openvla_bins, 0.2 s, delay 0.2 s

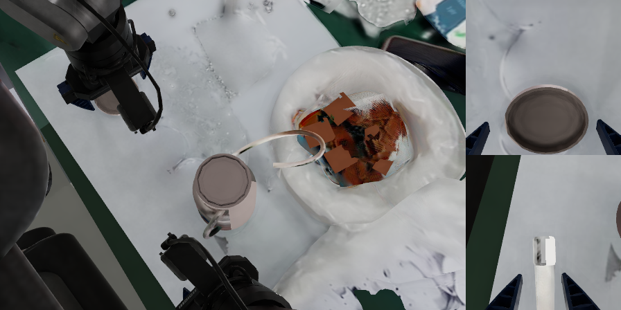R -48 179 915, -37 -6 93, 69 -69 23, 34. L -179 -102 1003, 0 30 95, -82 54 -17, 88. Camera 950, 0 -30 -95

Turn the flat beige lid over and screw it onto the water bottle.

128 125 116 127 128 128 87 128 127 128 128 128 128 223
